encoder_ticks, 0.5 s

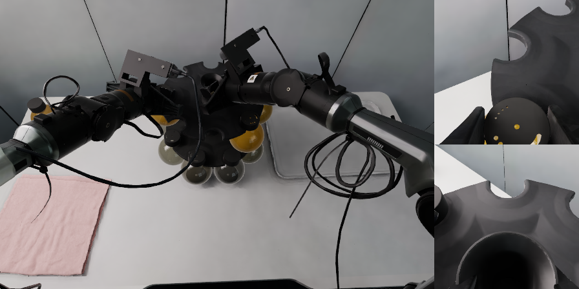R joints 31 106 -82 32 20 -38, 439 5 251, 59 57 -56, 70 -72 0, 38. L joints -23 92 -61 1 6 0, 434 118 244, 77 -34 -54, -41 -91 -2, 41. Camera 1 16 687, 55 -3 -84, -3 -100 2
2405,3252,1111,2409,2273,1618,38,1786,3095,1357,2064,2116,2048,41

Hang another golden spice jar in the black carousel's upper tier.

2405,3252,1111,2408,2273,1622,35,1787,3104,1355,2041,2104,2068,36
